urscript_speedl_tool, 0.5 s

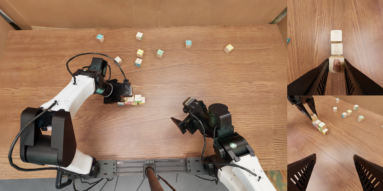R 160 667 157, -52 64 56, 73 0 68, 94. L -95 714 237, 50 87 2, 3 0 -100, 30. Camera 790, 0 95 32, 100 0 0

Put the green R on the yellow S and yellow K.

speedl(in_tool([0.000, 0.000, 0.000, 0.00, 0.00, 0.00]), a=5) # right
rq_move(0) # right
speedl(in_tool([-0.016, 0.001, 0.027, 0.00, 0.00, 0.00]), a=5) # left
rq_move(204) # left
